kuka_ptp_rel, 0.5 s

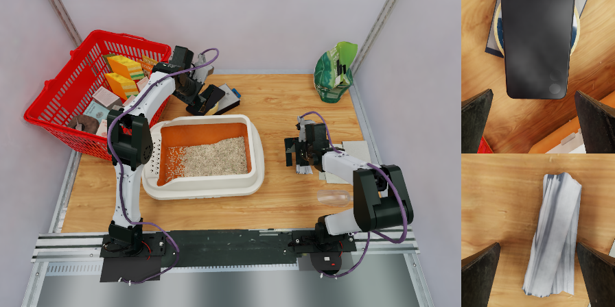R joints 8 81 33 -6 1 2, 302 -268 18, 59 6 -81, 10 -100 0, 88. L joints -19 128 118 -50 10 18, 495 123 110, 40 -32 -86, -63 -78 -1, 88. Camera -182 22 934, 48 -3 -87, -3 -100 2

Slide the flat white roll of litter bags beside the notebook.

R: PTP_REL {A1 0.26, A2 0.11, A3 0.07, A4 -0.04, A5 0.31, A6 0.26}
R: GRIP(88.2)
